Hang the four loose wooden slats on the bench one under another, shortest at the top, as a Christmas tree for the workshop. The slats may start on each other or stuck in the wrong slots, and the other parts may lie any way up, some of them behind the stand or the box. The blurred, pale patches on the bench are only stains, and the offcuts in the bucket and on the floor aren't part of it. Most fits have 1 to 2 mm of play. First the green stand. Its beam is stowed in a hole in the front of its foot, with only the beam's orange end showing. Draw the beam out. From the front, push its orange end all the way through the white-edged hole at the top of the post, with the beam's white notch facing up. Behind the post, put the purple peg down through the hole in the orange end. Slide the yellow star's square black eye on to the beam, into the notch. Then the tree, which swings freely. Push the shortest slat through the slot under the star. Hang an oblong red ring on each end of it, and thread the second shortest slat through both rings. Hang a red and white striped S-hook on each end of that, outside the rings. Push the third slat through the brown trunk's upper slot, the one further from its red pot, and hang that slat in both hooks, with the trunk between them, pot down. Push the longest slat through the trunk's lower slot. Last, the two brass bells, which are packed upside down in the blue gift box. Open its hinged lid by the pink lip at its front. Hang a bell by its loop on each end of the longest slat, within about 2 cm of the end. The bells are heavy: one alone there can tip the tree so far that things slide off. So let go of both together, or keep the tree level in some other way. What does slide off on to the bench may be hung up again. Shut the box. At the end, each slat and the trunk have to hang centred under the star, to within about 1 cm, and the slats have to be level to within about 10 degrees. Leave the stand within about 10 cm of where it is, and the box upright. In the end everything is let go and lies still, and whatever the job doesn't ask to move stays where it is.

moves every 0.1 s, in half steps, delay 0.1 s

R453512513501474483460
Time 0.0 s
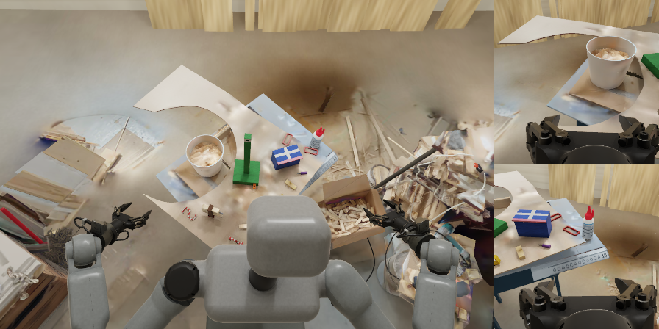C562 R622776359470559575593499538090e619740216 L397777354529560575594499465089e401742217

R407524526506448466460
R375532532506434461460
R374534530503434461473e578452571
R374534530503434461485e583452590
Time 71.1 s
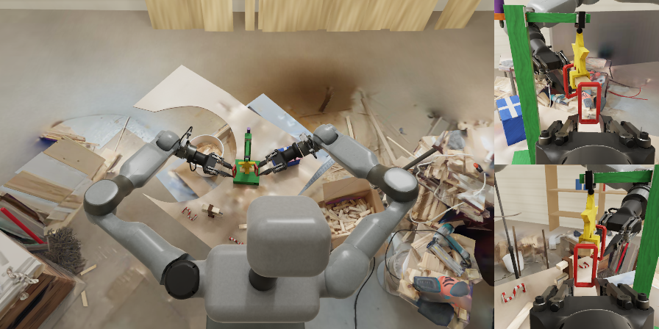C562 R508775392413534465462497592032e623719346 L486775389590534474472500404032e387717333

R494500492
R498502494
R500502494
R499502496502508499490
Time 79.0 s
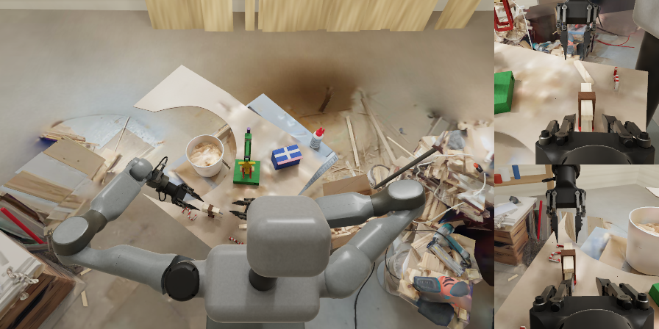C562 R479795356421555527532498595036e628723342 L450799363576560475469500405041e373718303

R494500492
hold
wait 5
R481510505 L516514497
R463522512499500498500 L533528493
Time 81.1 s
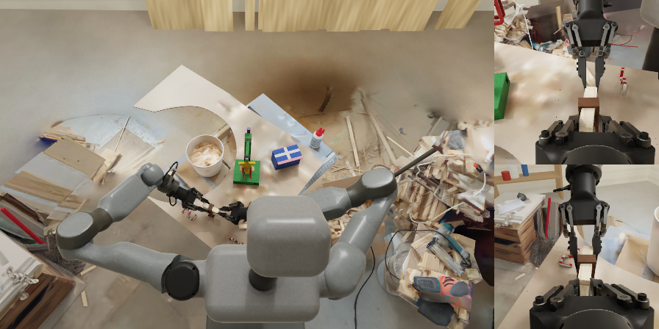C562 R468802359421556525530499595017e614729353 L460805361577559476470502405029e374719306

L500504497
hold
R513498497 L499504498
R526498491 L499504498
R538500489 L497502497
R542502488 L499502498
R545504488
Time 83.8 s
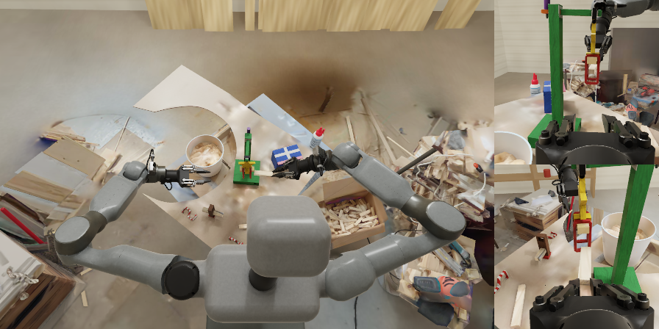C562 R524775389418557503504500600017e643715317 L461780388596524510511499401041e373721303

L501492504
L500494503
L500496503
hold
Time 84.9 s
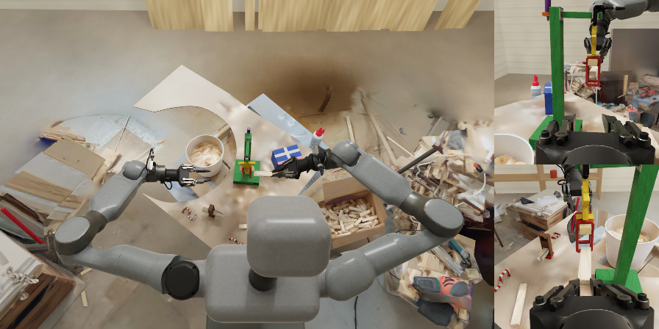C562 R523775389417556498497499600017e642714320 L461779388597524510511499401041e373721303

R486502502501492502490
R483500501
R482500500
R479498500
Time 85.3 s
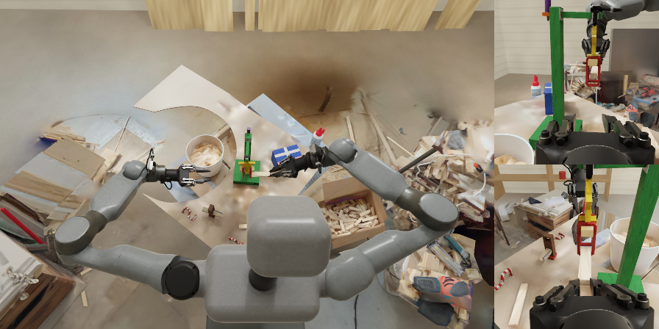C562 R520776390417556496494498600017e640714323 L461779388597524510511499401041e373721303

R477498498
R476498496
R485496497
R492496496
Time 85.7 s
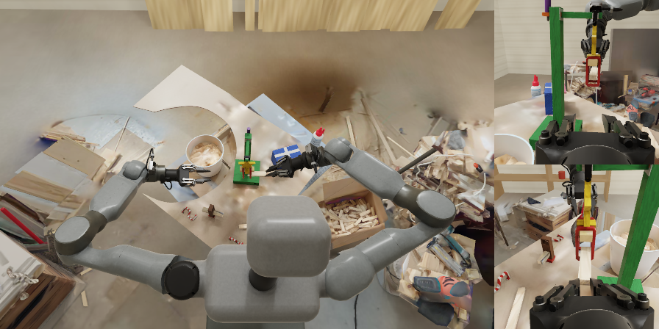C562 R516776390417556496494498600017e639713325 L461779388597524510511499401041e373721303

R496498498
R497498500
R497498500
R499496498
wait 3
R497498500
R492498499497500500490
R490498501
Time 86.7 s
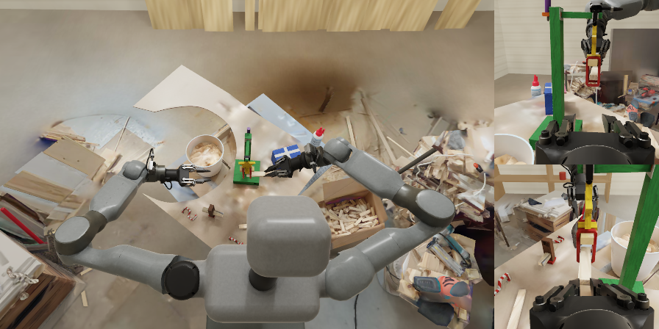C562 R515776389417555495494499600017e639713326 L461779388597524510511499401041e373721303

R490500501
R488500502
R486502502
R483502499
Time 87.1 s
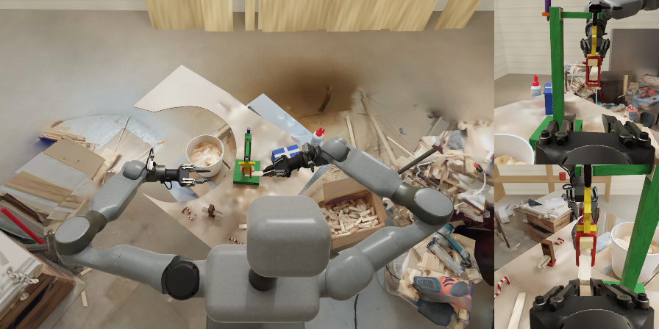C562 R513775390417555495494499600017e638713327 L461779388597524510511499401041e373721303

R483502499
R480502498
R479502500
R477502498
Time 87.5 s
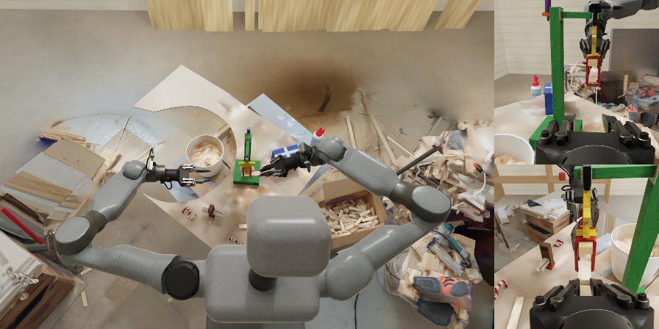C562 R510775390417556495494499600017e636712329 L461779388597524510511499401041e373721303

R477502498
R486502499
R493502498
hold
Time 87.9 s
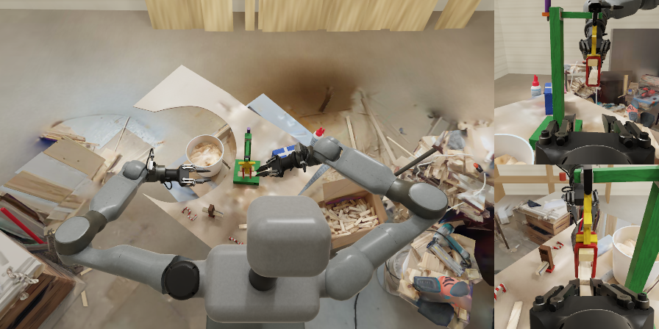C562 R507775390417556495494500600017e635712331 L461779388597524510511499401041e373721303

hold
hold
R500504500 L517516452504512523484
R501506502 L535530405508526543484
R501508502 L552526381509532548488
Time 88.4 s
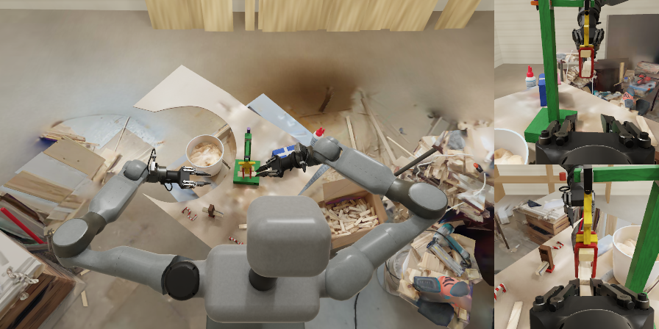C562 R507776390417555495493500600017e635712331 L463783380592539503502503400029e372720300

R501510502 L555528378509532548500
R504508502499500498514 L552530381509532545500
R504506502497500500512 L549534381508534543500
R520492502500500500510 L541548387503532531500
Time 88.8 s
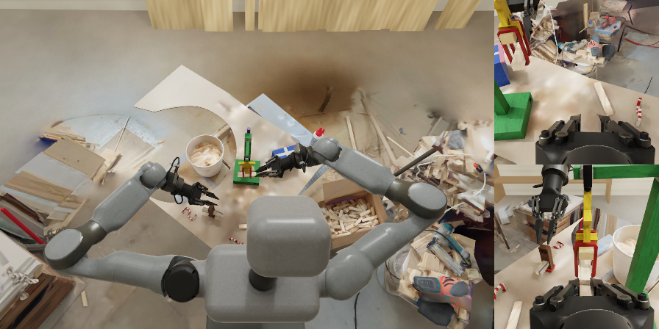C562 R507776390417555494493500600025e635712331 L471790358572568488480505402026e371719296

R535480502 L534560391500532521500
R553468508 L519580398495528509500
R563462510 L512590402492526499500
R543474511 L504560439490514498500
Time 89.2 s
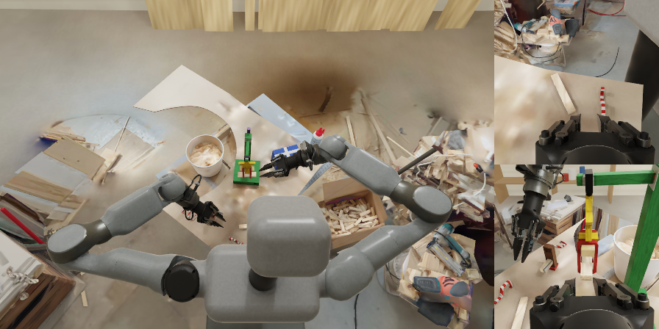C562 R515771389417555493492501600027e638712328 L475804339562574474459503409026e372718299

R518490509 L502522475494504500500
R504500502
hold
hold
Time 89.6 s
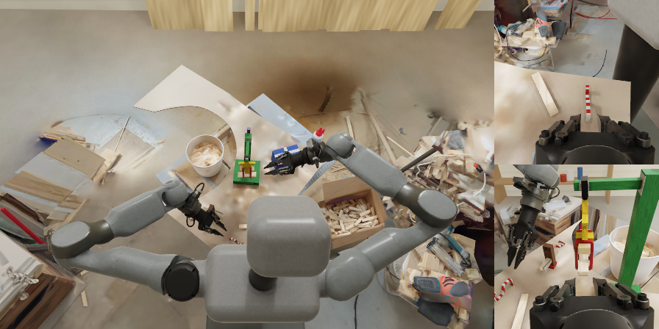C562 R517770391417555495493500600027e639712325 L475807336562573471458500409026e373719301

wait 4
L514516491
L525532487499498498500
L530536480
L527534483
L522528486
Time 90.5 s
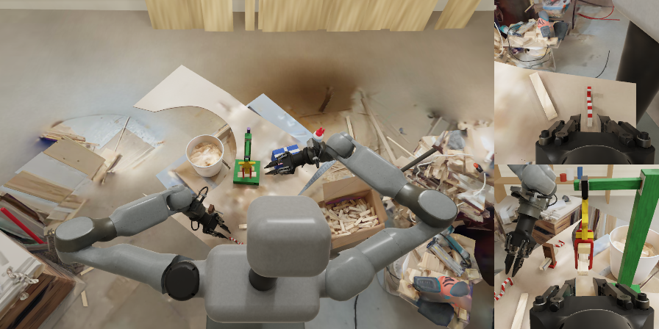C562 R517770391417555495493500600027e639712325 L481813334563573472459501409026e374719305

L518526487498498501500
L511514491
L504506492
L499502498500502500474
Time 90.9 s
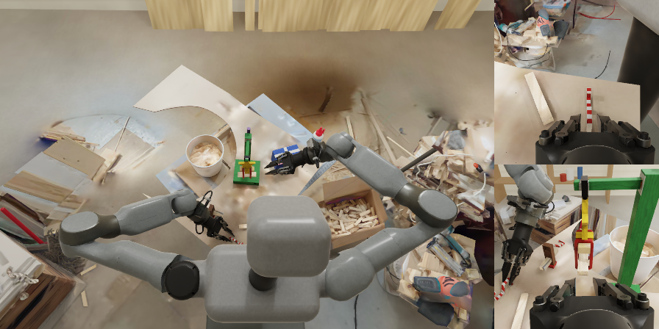C562 R517770391417555495493500600027e639712325 L483816332563573472460500409026e375719309

L499502498500502500474
L498500501500500500484
L498500501500500500495
L500500500500500500495
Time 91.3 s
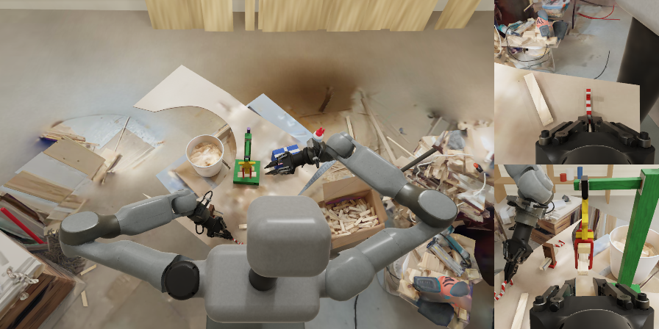C562 R517770391417555495493500600027e639712325 L483816332563572472459501409006e375719309

L498500501500500500495
R495498457477496504519 L498500501
R489496412457490508519
R481506409444492505514 L501472504501504502495
R476516418440496500500 L503444510505506503495
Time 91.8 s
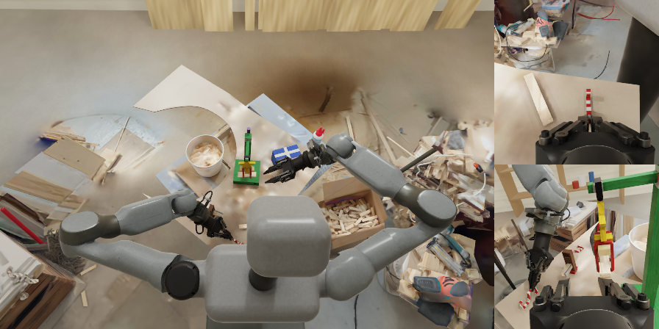C562 R516769378416549478489525596046e638712327 L483815332562573471458499409006e375718310

R472526435438498495500 L515420534518520506495
R472530448436500489500 L521414547526534509494
R473534465438504482500 L528408571540548516494
R473534473439506480500 L531406584547556518495
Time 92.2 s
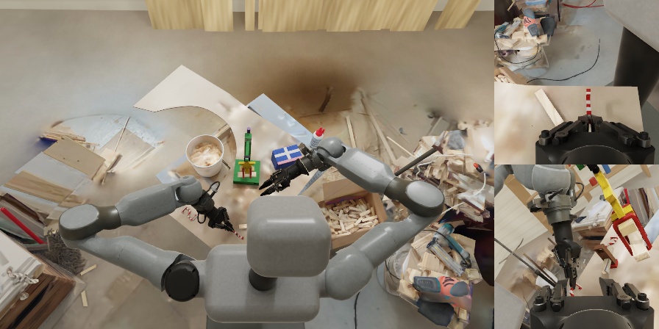C562 R511774367418540459494565575046e633712334 L486799340550582471439509421006e380709318

R483522486464504488500e462474539 L534402594551560520494
R492512494489500496500e474464522 L536402595549560521495
L536400595549562521494
L536400595551562520494
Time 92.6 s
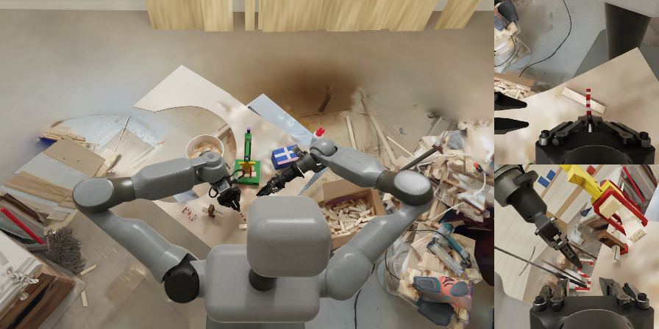C562 R509777365420538454499577564046e628709340 L492780359525596485410518461006e393694332

Re490480506 L525438558530534511494
Re490480506 L513476518510510502494
hold
hold
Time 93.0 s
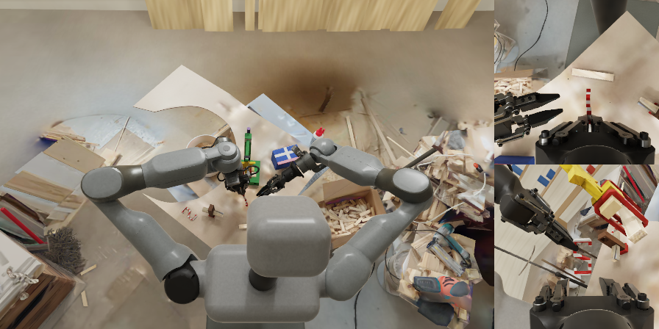C562 R509777365420538454499577564046e626707341 L495773366519598495404517477006e401686336

hold
hold
R482508491
R466516481
R460518471
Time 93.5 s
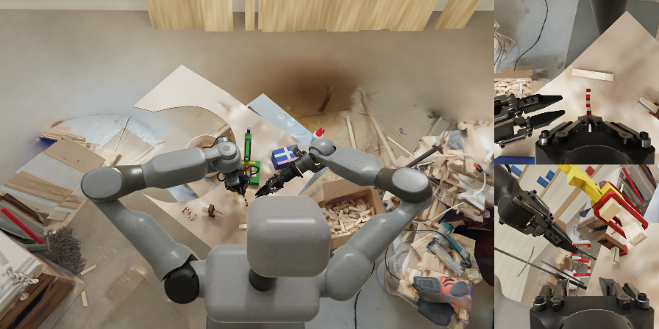C562 R506778364419538455500576565046e625706342 L495773366519598494404517478006e401686336

R463516471e473480520
R468512477e470472520
R475518479
R484510487500498500460
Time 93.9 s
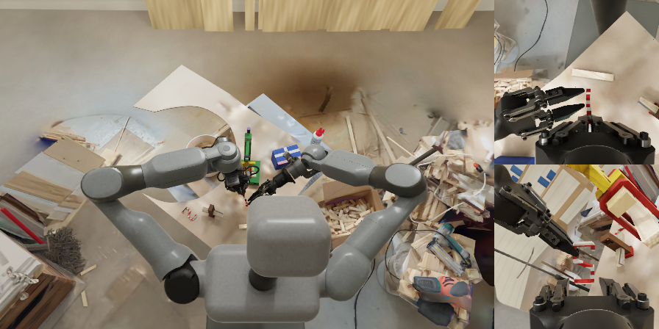C562 R499781360419538454499576565046e622704345 L495773366519598494404517478006e401686336

R495504491498498501460
R500502497500500500465
R502500499500500500471
R502500499500500500471
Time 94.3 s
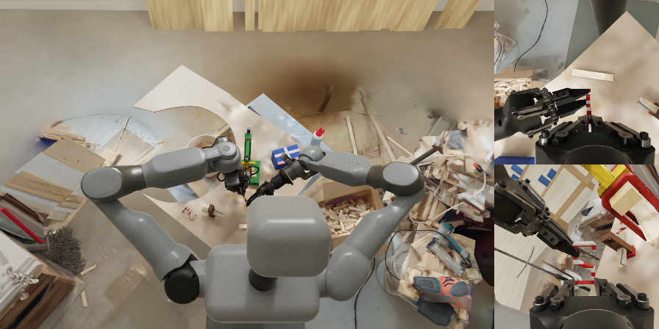C562 R499781359420537454498577564030e621704346 L495773366519598494404517478006e401686336

R500502500500500500471
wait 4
L500500500500500500514
L500500500500500500514
L500500500500500500512
hold
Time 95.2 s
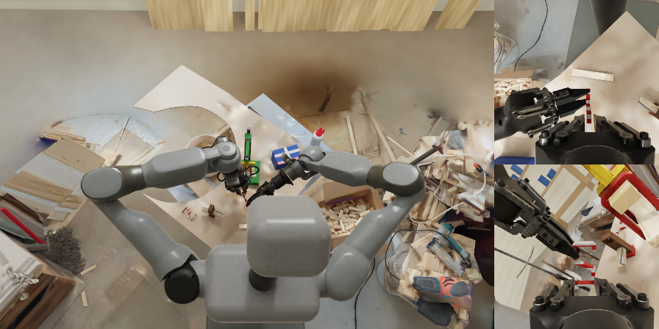C562 R499781359420537454498577564030e621704346 L495773366519598494404517478018e401686336

hold
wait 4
L491472502499498498500
L483444504
L465452508501486492529
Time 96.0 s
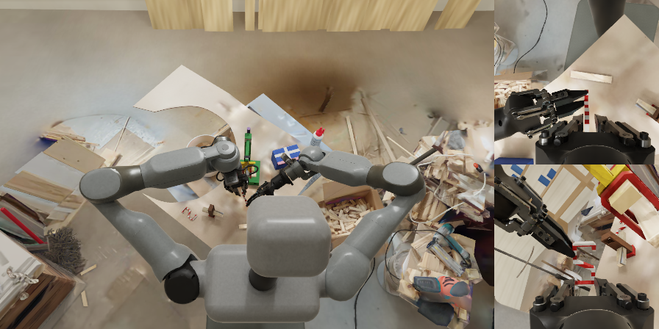C562 R499782359420537454498577564030e621704345 L493768366519598493404517477019e397686332

Re487478503 L450480506498474486529e443508433
R514498514527514504490e533472459 L422526495493460480520e413544406
R530498530552526506490 L403554490492452478505
R541484533560534510490 L391578485494452487500
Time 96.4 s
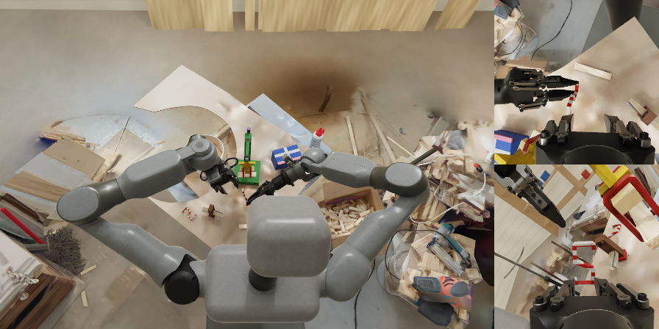C562 R501783363416543468503563578030e626702338 L478770367534594498417529453047e385693317

R540482535560536510490 L393584485499454498500
R538482533557534512490 L396588485504462520500
R535486536556532513490 L395588486509470539500
R531502547549528511490 L399588485512476552500
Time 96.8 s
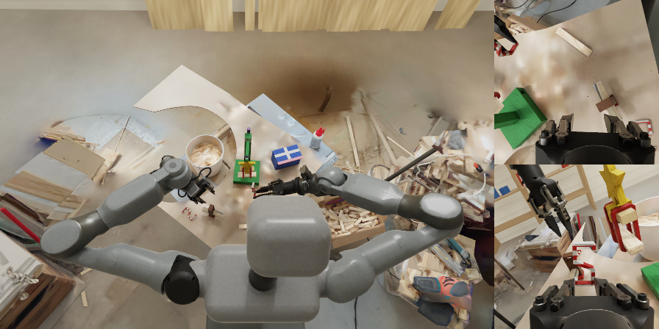C562 R508781372410544509521524595030e642707318 L455787366520597512430523432047e375706304

R528512555542524509490 L399590483512476558500
R522534573529518507490e501528510 L400594480510478559500
R514548582519514505490 L397594480510478559500
R509538555508508501490 L439560480503488534500e543464576
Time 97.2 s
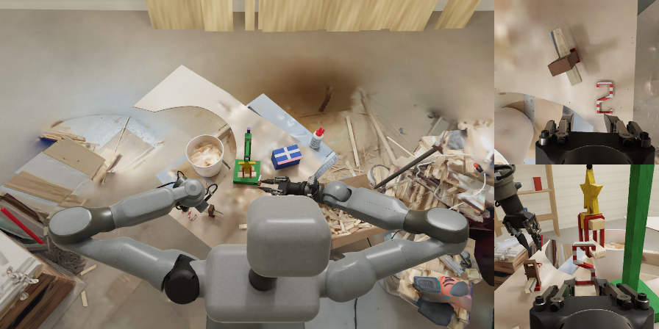C562 R513785387411534532534501594030e645713312 L434804365475594524439504421047e379702312

R501520510 L484524484496498511500e520478530
R497502497
hold
hold
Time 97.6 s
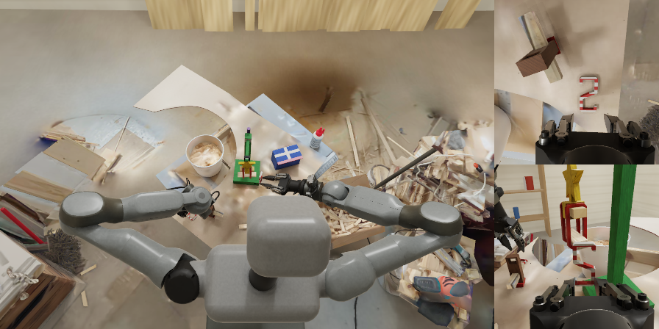C562 R513788389412534532535501594030e644714316 L432807363471593522440500420047e383699319

hold
hold
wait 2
L494520505
L488538507
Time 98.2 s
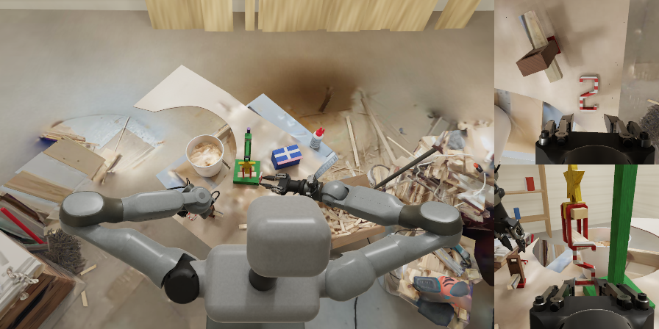C562 R513788389412534532534501594030e644714316 L432808364471593522440500420047e383700320

L484546506
L485544504
L487538506
L487532503
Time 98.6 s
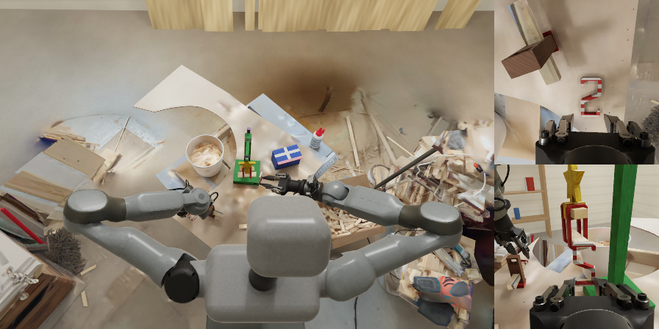C562 R513788389412534532534501594030e644714316 L429816366471593522440500420047e383702322

L493518501500500500460
L496508498500502500460
L499502498500502500463
L499502496499500498471
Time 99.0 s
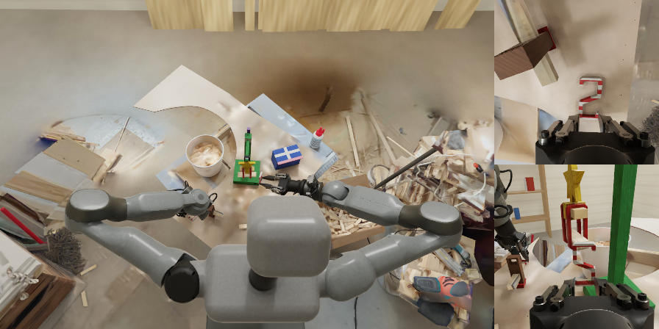C562 R513788389412534532534501594030e644714316 L428818366471593523439500421030e383703322

L499502496499500498471
L499502496500500500471
L497476497497498497490
L499452498496496493490
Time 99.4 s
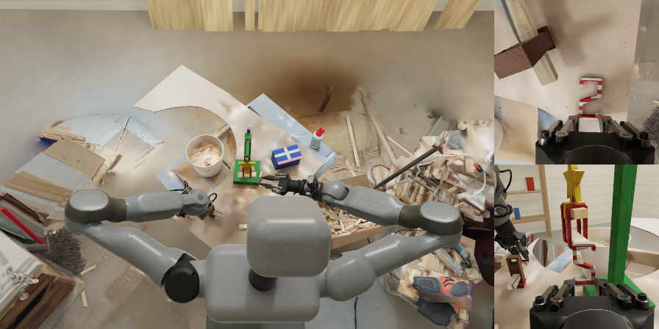C562 R513788389412534532534501594030e644714316 L428817365471594521440499420030e381704318

L499434511495492478490
L500434516492488465490
L504436530490476451490
L514440535488470439490
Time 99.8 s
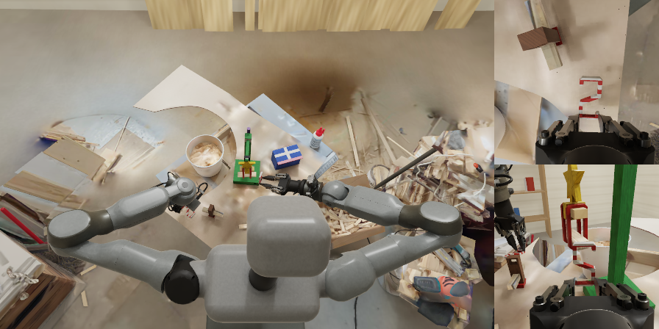C562 R513788389412534532534501594030e644714316 L429806365493599510447505415030e375707303

L534446547491466437490
L554456546491464437490
L580464548493464435490
L594472547493462435490
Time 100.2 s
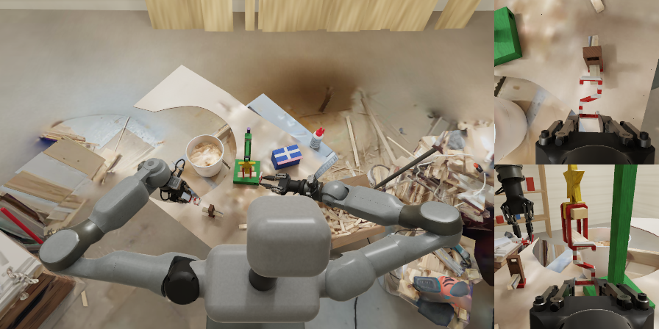C562 R513788389412534532534501594030e644714316 L442797373538592506475517405030e371714294

L600476544493464435490
L600476541491464437490
L600478541490464435490
L603478539490464435490
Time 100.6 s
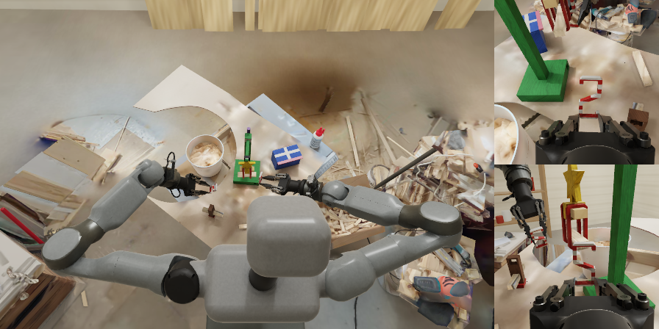C562 R513788389412534532534501594030e644714316 L465791381574565517509514401030e372717296

L602480537490464438490
L605482535490466438490
L564494511493482464490
L519506495497496490490
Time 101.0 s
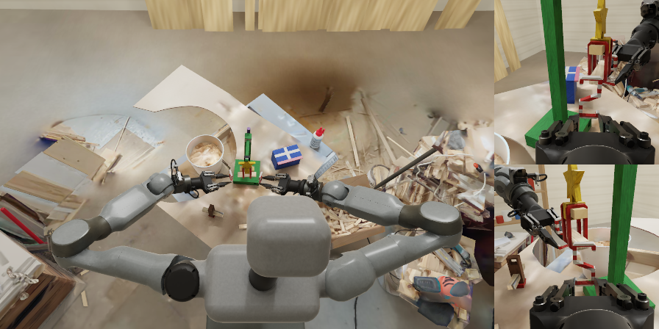C562 R513788389412534532534501594030e644714316 L484788387588535531534499406030e373718301

hold
hold
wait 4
L508500501499500498490
L517502501496500495490
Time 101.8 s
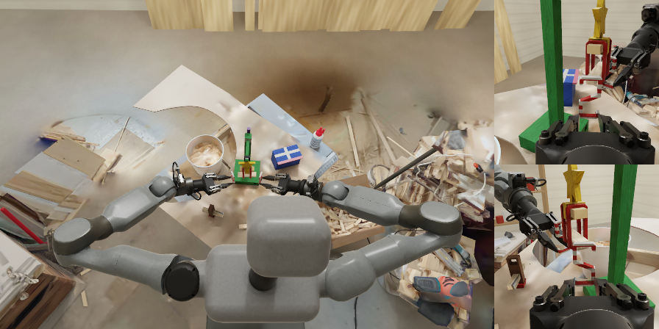C562 R513788389412534532534501594030e644714316 L484788388589533532534499406030e373718303

L521502500
L517502501497500497490
L516500500
L516502497
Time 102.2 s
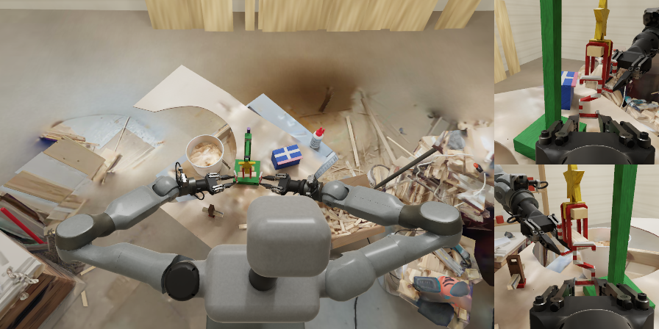C562 R513788389412534532534501594030e644714316 L487788388589532532535496406030e374718306

L511500501
L507500502
L502500506
L501502507
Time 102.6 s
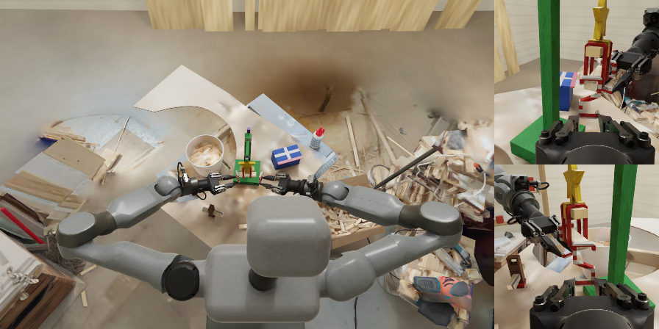C562 R513788389412534532534501594030e644714316 L489789388589532531534496406030e374718308

L504500505500508500490
L508500504500514500490
L506502508503516500490
L505504506503516500490
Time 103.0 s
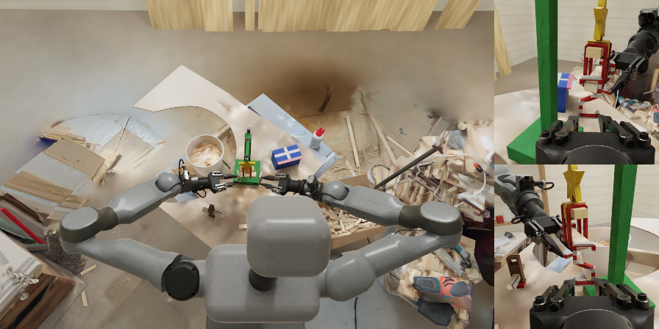C562 R513788389412534532534501594030e644714316 L490788389592531524527497404030e376717312

L504504505501516502490
L504500505501516502490
L504500505500516500490
L503502503500516500490
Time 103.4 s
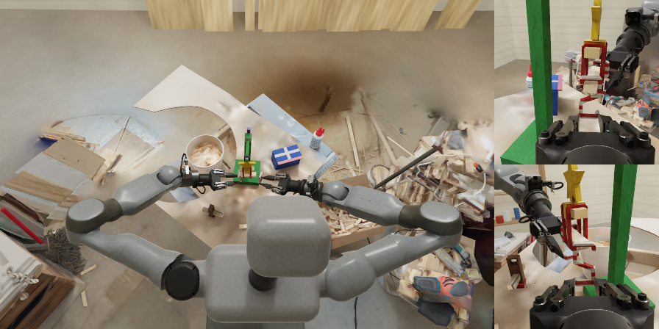C562 R513788389412534532534501594030e644714316 L491788389594531513515497401030e379716319

L503502503501514502490
L503502503501514502490
L504500502501516502490
L503500503501516502490
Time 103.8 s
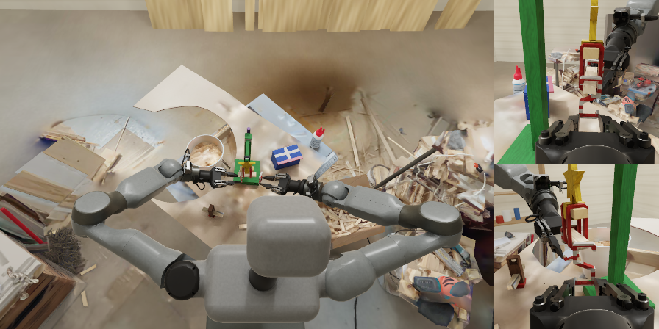C562 R513788389412534532534501594030e644714316 L492789389595531503504497400030e382716324

L501500504500508500490
L498502504
hold
hold
